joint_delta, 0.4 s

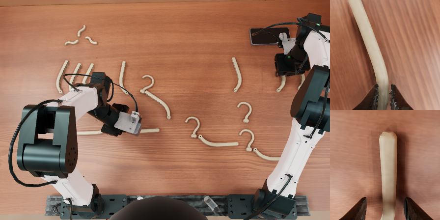R joints -16 140 112 -62 0 -20, 448 -384 15, 0 0 -100, 5 -100 0, 38. L joints -4 107 53 -45 28 109, 247 155 18, -18 -46 -87, -94 35 0, 12. Camera 13 11 930, 31 3 -95, 0 -100 -3

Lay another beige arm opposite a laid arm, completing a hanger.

R500500498501501500496 L500500500500500500488
